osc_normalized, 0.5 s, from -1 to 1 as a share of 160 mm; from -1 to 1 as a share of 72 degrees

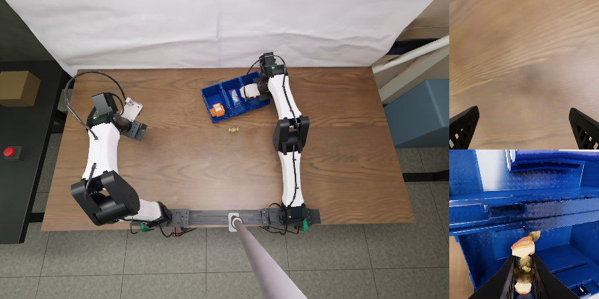R 563 -163 63, 26 11 -96, 91 30 28, 18. L 364 385 152, 38 15 -91, -35 -89 -29, 93. Camera 24 -4 913, 29 1 -96, -1 -100 -1

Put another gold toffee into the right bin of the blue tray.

[-0.010, 0.017, -0.151, -0.030, 0.014, -0.013, 1.00, 0.000, 0.000, 0.000, 0.000, 0.000, 0.000, -1.00]
